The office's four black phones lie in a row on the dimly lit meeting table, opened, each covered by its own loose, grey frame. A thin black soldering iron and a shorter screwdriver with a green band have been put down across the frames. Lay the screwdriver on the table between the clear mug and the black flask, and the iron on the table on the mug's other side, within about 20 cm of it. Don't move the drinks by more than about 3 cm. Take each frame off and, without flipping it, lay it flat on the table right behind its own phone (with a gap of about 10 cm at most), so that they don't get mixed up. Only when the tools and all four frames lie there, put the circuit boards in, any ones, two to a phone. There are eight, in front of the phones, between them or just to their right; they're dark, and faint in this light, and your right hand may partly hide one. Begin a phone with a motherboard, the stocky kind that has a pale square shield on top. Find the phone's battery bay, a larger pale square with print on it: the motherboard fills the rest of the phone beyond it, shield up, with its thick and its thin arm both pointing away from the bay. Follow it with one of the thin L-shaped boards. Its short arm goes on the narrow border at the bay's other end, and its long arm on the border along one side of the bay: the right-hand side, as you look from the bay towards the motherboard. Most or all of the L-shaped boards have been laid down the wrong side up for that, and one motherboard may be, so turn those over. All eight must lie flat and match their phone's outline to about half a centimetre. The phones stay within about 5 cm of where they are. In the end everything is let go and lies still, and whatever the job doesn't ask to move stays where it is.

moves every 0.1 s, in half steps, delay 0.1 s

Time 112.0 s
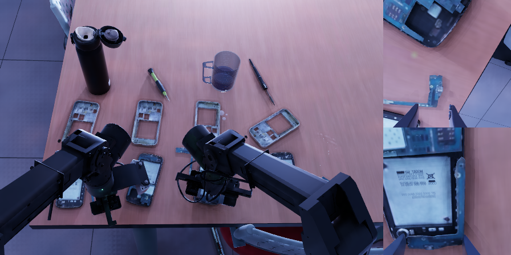C559 R524715326500600498597500475046 L464708320499600498533499406027

hold
hold
R500500500500500500514
R500500500500500500511
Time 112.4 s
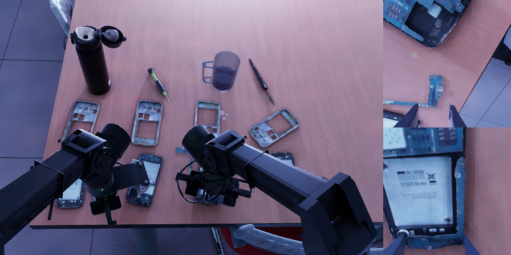C559 R524715326500600498597500475048 L464708320499600498533499406027

R500500500500500500506
hold
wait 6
R500488500
R500476500
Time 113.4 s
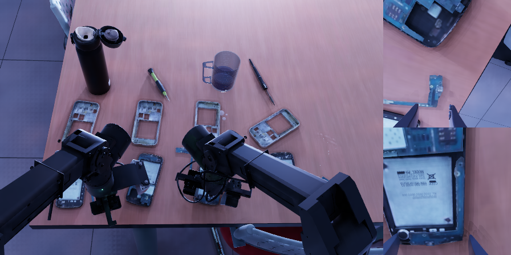C559 R524715326500600498597500475057 L464708320499600498533499406027

R508462501
R516454502500502500500
R544464502500506500500
R568478503500510500500
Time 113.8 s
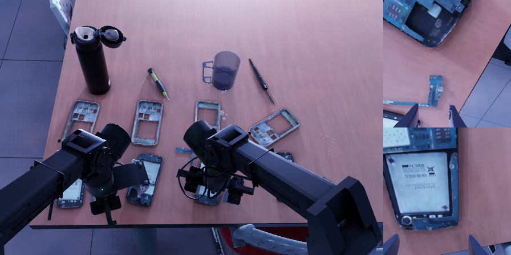C559 R526710326500600498596500474057 L464708320499600498533499406027

R560490502500508500500
R558494501500506500495
R564496502502506500495
R572494505502508500500
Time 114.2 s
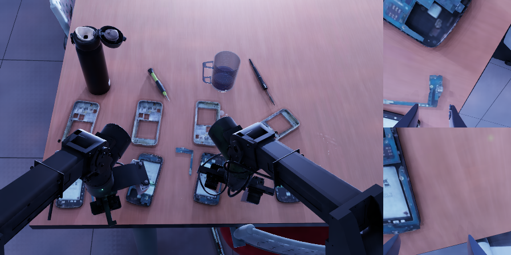C559 R537708326500600497594499467054 L464708320499600498533499406027

R574494507502508500500
R576496506502508500500
R572496503502508500500
R574496503502508500494
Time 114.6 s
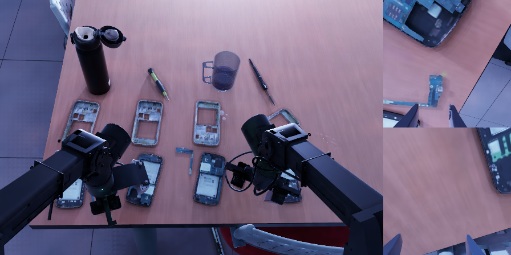C559 R552708327500600498592499460052 L464708320499600498533499406027

R574498505502508500494
R572498505502508500500
R572498505502508500500
R574496503502508500500
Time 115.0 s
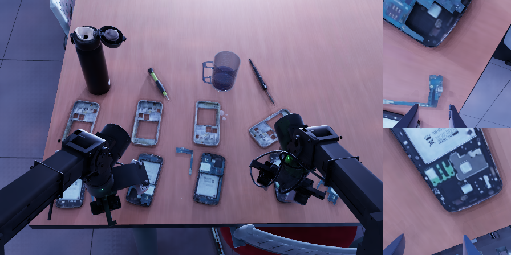C559 R565708328500600498588499453047 L464708320499600498533499406027

R574496503502506498500
R574498503500506498495
R576498504500508498495
R576498506500508500500
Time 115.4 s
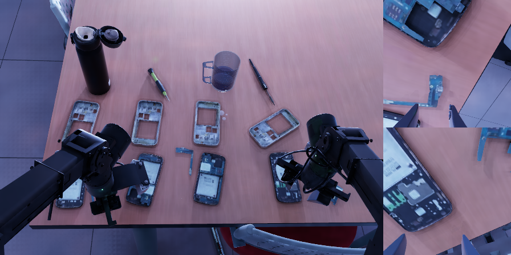C559 R579708329500600498585499447044 L464708320499600498533499406027

R570498505500506500500
R558498503500504500500
R546498502500504500500
R538498501
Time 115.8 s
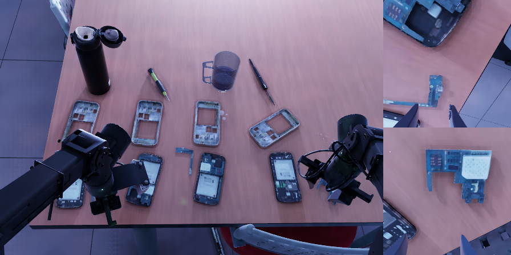C559 R592708329500600498581499442043 L464708320499600498533499406027

R528498502500502500500
R522496501500502500495
R520496501502500500495
R520498501500500500500
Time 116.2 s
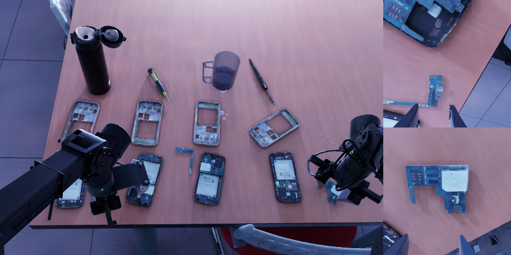C559 R597708330500600499580499440040 L464708320499600498533499406027

R518498502
R516498502500500500500
R516498502
R514498502500502500500
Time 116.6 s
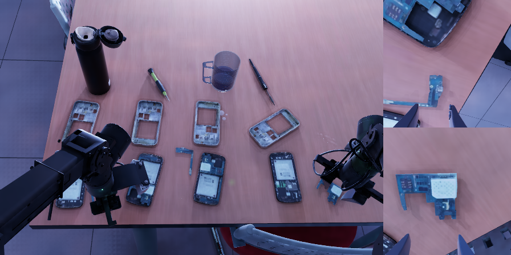C559 R600708330500600499579499439038 L464708320499600498533499406027

R510498501
R504496501
hold
hold
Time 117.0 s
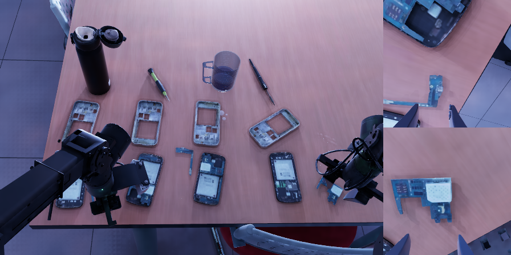C559 R601708330500600499579499438038 L464708320499600498533499406027

hold
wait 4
R504520499500496500500 L500520500
R506540499500492500500 L500542502
R506548499500492500500 L501548504
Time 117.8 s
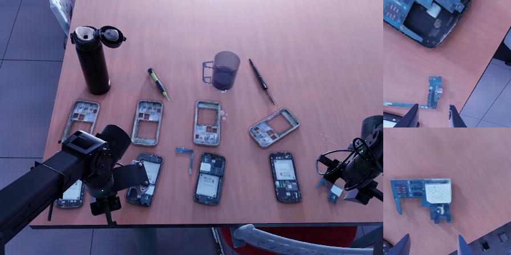C559 R602709330500600498580499439038 L463710320499600498533499406027

R504542502502494500500 L501544506
R501532504 L501534504
R502528502 L502528502
R500520502 L502522502
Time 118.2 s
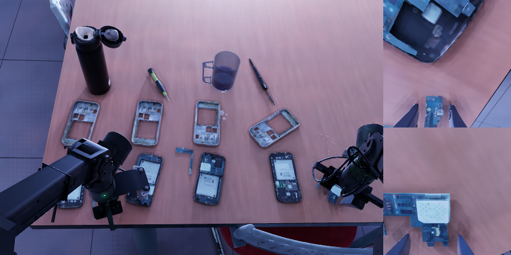C559 R602716329499600499581500442038 L464717321499600499533499406027

R500516500 L500518502
R500510502 L500516502
R500510502 L502516502
R500510502502500500462 L502516502500498500473
